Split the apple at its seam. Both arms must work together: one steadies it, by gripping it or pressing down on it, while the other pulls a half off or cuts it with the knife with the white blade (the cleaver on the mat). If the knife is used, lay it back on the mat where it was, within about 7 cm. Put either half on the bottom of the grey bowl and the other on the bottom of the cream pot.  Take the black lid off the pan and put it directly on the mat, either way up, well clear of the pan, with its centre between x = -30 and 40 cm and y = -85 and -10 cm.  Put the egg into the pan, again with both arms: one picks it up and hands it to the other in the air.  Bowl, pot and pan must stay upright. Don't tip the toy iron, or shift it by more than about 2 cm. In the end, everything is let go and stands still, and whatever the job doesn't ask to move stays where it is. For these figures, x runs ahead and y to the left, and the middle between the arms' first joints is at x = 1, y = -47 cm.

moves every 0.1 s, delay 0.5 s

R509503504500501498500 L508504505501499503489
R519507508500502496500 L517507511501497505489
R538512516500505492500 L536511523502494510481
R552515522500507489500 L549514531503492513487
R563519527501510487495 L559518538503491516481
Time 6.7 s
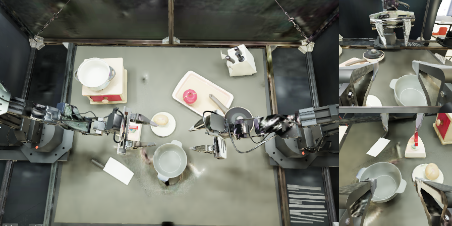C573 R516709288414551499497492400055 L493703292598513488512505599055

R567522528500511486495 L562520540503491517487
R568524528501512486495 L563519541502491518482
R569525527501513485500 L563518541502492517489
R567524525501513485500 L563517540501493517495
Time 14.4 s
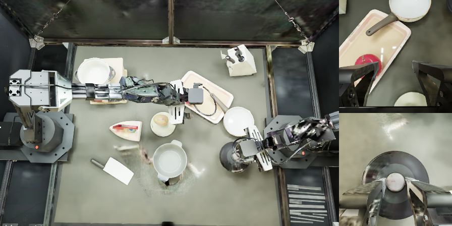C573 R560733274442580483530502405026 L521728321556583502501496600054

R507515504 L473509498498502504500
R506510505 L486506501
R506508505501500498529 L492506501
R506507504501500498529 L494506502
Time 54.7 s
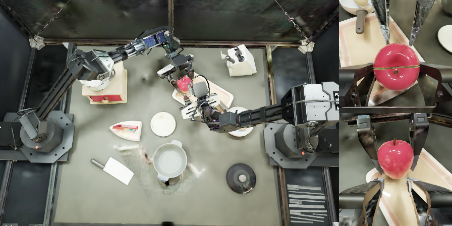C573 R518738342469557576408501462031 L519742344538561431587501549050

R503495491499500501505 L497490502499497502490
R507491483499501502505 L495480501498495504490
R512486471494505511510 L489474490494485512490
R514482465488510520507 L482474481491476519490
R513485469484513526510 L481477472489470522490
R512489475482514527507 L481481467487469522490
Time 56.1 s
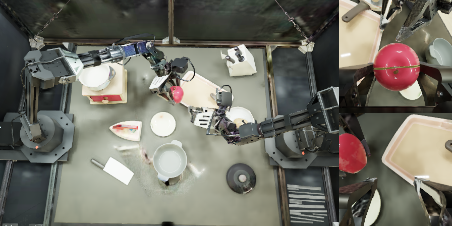C573 R523732325458563565415447496053 L510726327549565442535547581049

R462488512478515521500 L484501476489476512490
R457489512478515520500 L486503480490479510490
R457489505483511515500 L491507489495488507490
R460489498489508511500 L495510496499495504490
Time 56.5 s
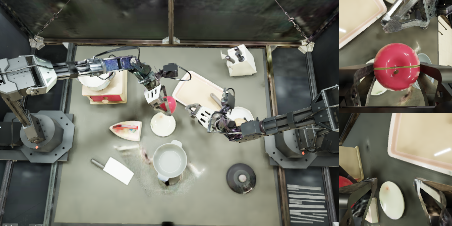C573 R519730324450566556436428528053 L503721316556568452487564576049

R470492492494504506500 L497512501500499503490
R478494490497502503500 L498512502
R487496492 L498512502
R493497497 L498512502
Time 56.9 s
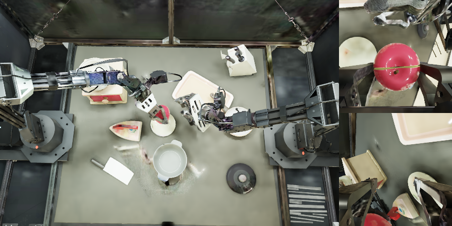C573 R506727327442566548464427558053 L498718308560569460459570558049

R497498500 L499511502
R498498501 L500508501
R498498501 L499505501
R497498501 L500503501
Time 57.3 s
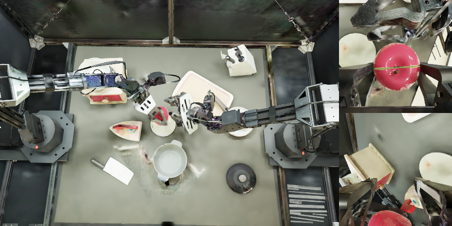C573 R497725325440566546472430565053 L498718307561569461457570557049

R498498501
hold
hold
hold
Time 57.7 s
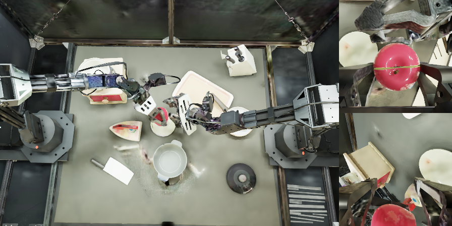C573 R496724325440566546472430566053 L497720307559570461456569557049

R498499499
R496499497
R493497496
R492497493
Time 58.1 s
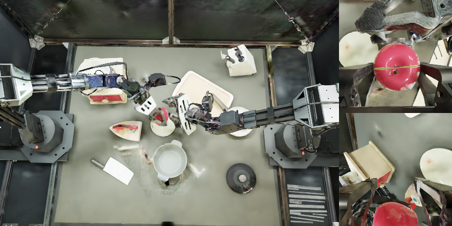C573 R496724325440566546472429565053 L497721307559571461455569557049

R492497493
R492498493
R493497493
R493498494
R494499495
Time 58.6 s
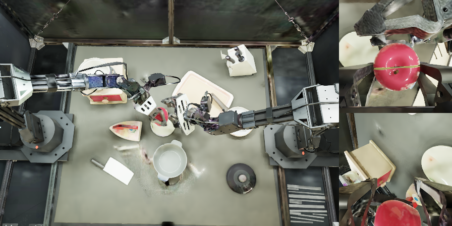C573 R494723324440566546472429565053 L497721307559571461455569557049

R495499495
R496499496
R496499496
R497499497
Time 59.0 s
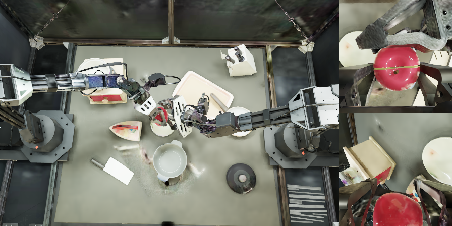C573 R492723322440566546472429565053 L497721307559571461455569557049

R497498498
R498498498
R498498498
R498498498500499500476
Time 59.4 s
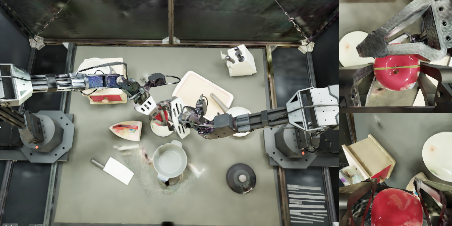C573 R490723321441566546472430565053 L497721307559571461455569557049

R498497498500499500476
R498497499500500501480
R498497499500500501482
R498497499500500501482
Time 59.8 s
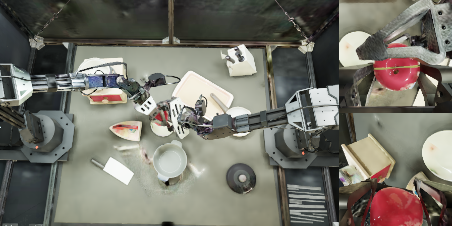C573 R490723321441566546472430565053 L497721308559571461455569557049

R498498498500500501482
R498498498
R498498498
R499498499
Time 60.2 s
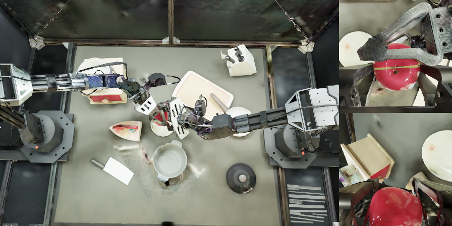C573 R490723321441566546471430565048 L497721308559570461455569557049

R499498498
R499499498
R499498499
R499498499
R499498499
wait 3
L500500500500500500514
L500500500500500500507
hold
hold
L499500500
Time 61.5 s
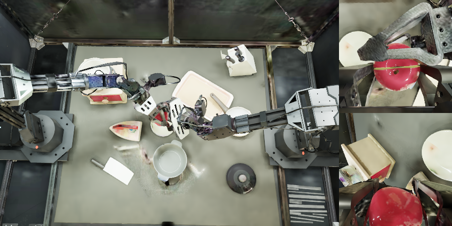C573 R490723321441566546472430565048 L497721307559571461455569557049

L498500499
L497500499
L497500498
L498500499
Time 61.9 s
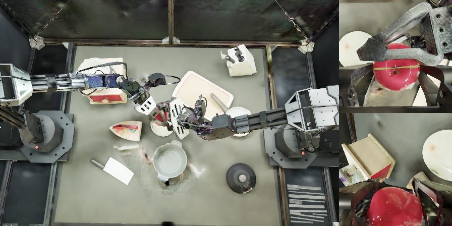C573 R490722321441566546472429565048 L497720307559570461455569557053

L498501499
L498500499500500500477
L498500499500500500477
R501501502 L498501500501500500481
R502501502 L499502500501500500482
R502501502 L499501500500500500482
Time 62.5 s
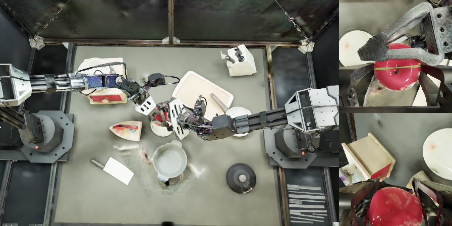C573 R489722320441566546472429565048 L497720307559570461455569557054

R502501501
R502501501
R502501501
R502501501
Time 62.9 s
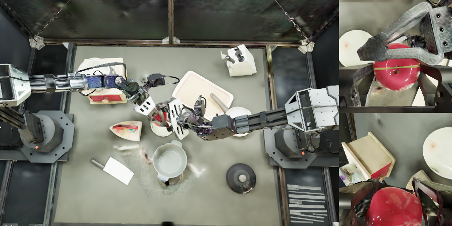C573 R489722320440566546472429565048 L497720307560570461455569557050

R502501501
hold
L500501500500500500514
L500501500500500500507
L499501500500500501505
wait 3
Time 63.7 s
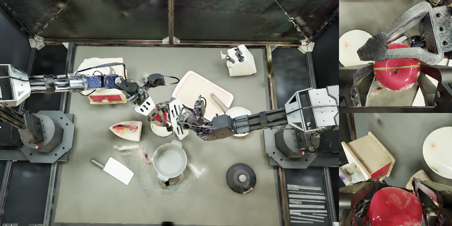C573 R489722320440566546472429565048 L497720307560570461456570557050

hold
hold
L501498500499499500500
L500498499498498500500
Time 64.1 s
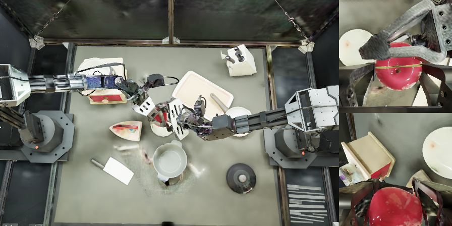C573 R489722320440566546472429565048 L496721307559570461455569557055

L500498499
L499498499498498500500
L499498499
L499499499
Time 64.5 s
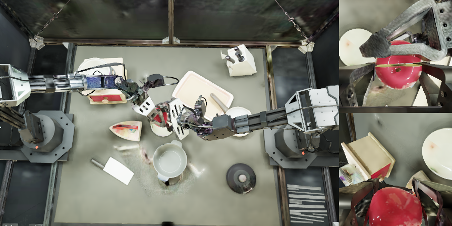C573 R490722320440566546472429565048 L496721307559571461455569557055

L499498500
L499498500
L499498500
L499498500
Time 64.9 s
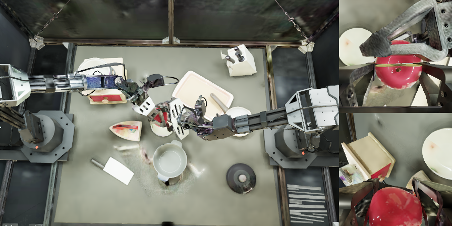C573 R490722320440566546472429565048 L496721307559570460454569555055

hold
hold
hold
hold
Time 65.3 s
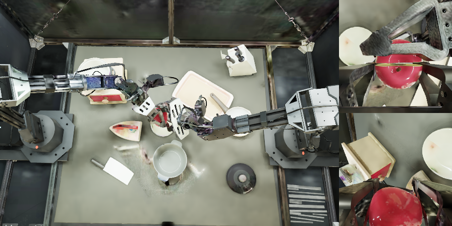C573 R490722320440566546472429565048 L496721306559570460454570554055

L501500501501500500476
L501500500500500500476
L500501500500500500482
L500501500500500500484
L501501500500500501484
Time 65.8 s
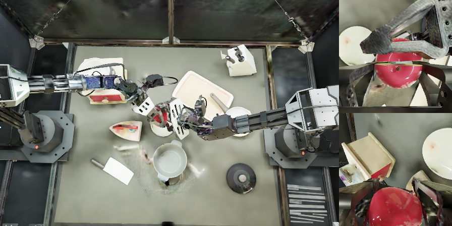C573 R490722320440566546472429565048 L496721306559570460453570554055

L500500500500500500484
hold
hold
R500500500
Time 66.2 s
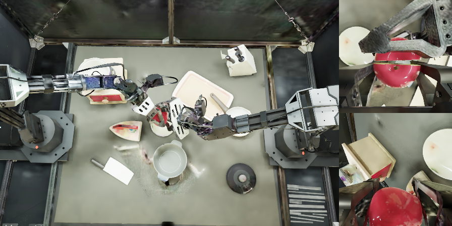C573 R490722321441566546472429565048 L496720306559570460454570554048

R501500501
R503501502
R505502503
R508502505
R510502507
R510503508
R511504511
R511504512 L500500498
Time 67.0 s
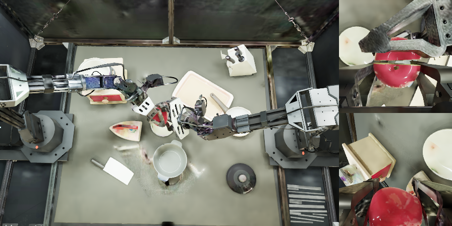C573 R490722321440566546472429565048 L496720306559570461453570554048

R511503513 L500500498
R508504511 L500500498
R506503509 L500500498
R504503507
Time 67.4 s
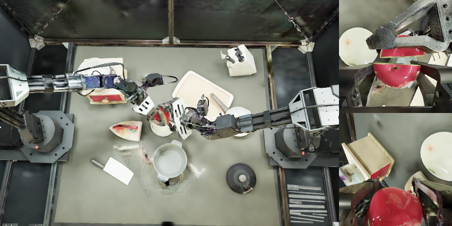C573 R492722320439565545471429565048 L496720307560570461453570554048

R504503507
R504503507
R504503507
R503502506
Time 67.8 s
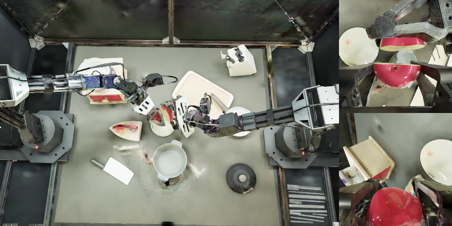C573 R494723322439565545472429564048 L496720307560570461453570554048

R501501504
hold
hold
hold
hold
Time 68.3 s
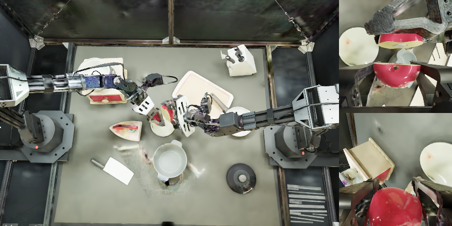C573 R495723323440566545472429565048 L496720307560570461453570554048

L495491498
L490482495
R501499493505495496490 L474470503504504502490
R501497487509491492490 L462463511508508503490
R500494475516484486490 L452466526512511506490
R499492465520479482490 L450471539515511507490
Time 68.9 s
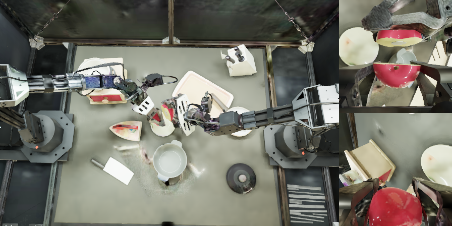C573 R495723324440566546472429565048 L495720307559570461453570554047

R498493460521476479490 L450474544516510510490
R498494459521475478490 L449475545516510511490
R498499460519475477490 L449477545516508513490
R499504460519474477490 L448478545516506515490
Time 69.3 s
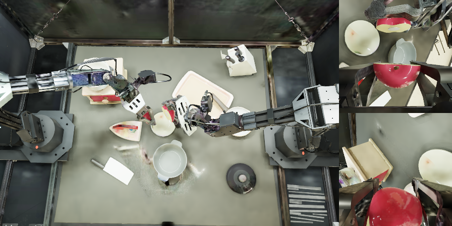C573 R496724322442567547462427557048 L486712307554574460455565561047

R499510460517473476490 L447484546516504518490
R499511461517473475490 L447489546516502519490
R499513461516472475490 L447498547514499520490
R499513461515472475490 L448504546513498521490
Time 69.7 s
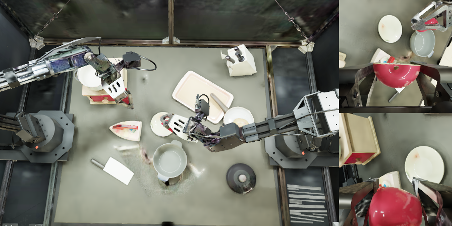C573 R496722309447570548429432519048 L468704321538587468458547577047

R499512462513471476490 L458507538510498518490
R499512462511470477490 L469508529508498514490
R499510468508476482490 L484505517505498508490
R499508474505482486490 L493502510502498503490
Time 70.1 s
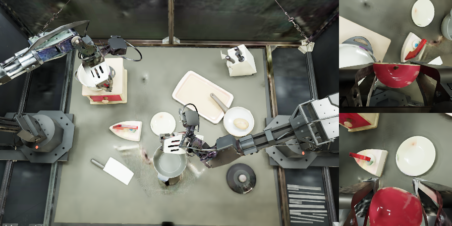C573 R496725296453574547412459478048 L449701336516597483455523586047

R498504484502490493490 L497501505
R497502491501496498490 L498501504
R497501494 L499501503
R497501495 L499501502
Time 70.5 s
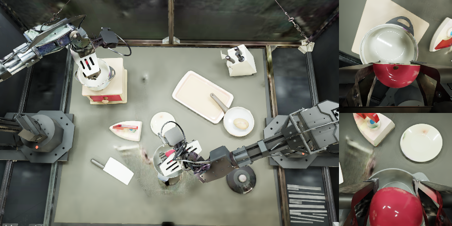C573 R497729284460580544420492441048 L435703348497600494452504588047

R497500495 L499500502
R497500495 L499500502
R497501496
R498500497
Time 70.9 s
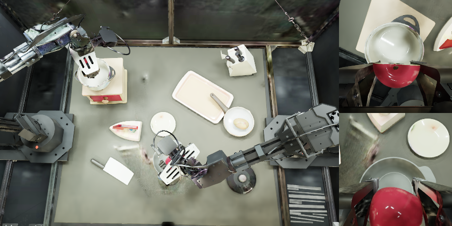C573 R497731279462582543427502432048 L434703349496600495451502587047

hold
hold
hold
R499511502 L501511500
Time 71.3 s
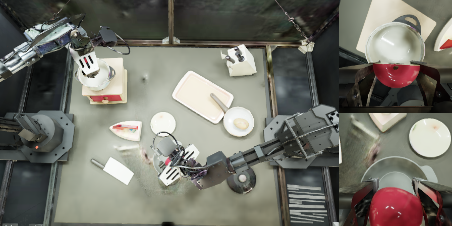C573 R497731279462582543427502431048 L434704349496600495451502587047

R497523505 L502522500
R497535507 L501535499
R499543509 L501541499
R501538510 L500535499
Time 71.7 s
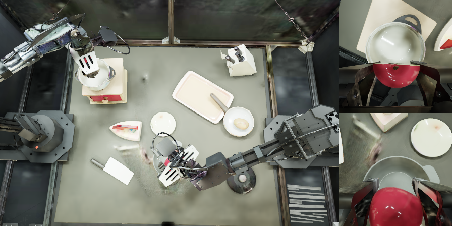C573 R496731278462582542427502431048 L434704349496600495451502587047

R502529508 L500526499
R503517507 L499515498
R504510506 L499509498
R505506506500501498514 L499505497500499501514
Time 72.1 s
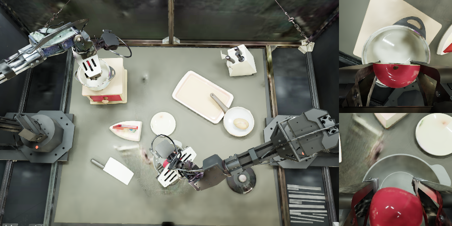C573 R494738278460582542428500431048 L435711350496600496451502587047

R505505506500501498507 L498504497500499501509
R505505506500501498505 L498502498500500501506
R505505505 L499502497
R504504503 L500501497
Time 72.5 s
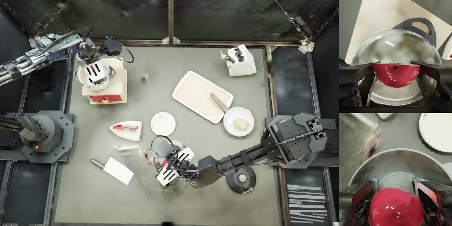C573 R493746279460581542428501431048 L435719350496600496451502587047

R503503503 L499501498
R502502501 L500501498
hold
hold
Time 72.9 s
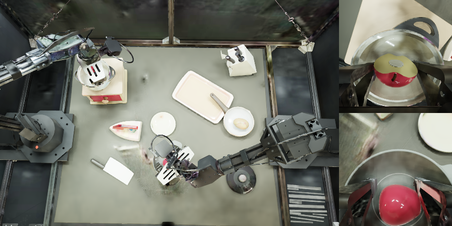C573 R494747280461582542427501431053 L435719350496600496450501587054

hold
hold
hold
hold
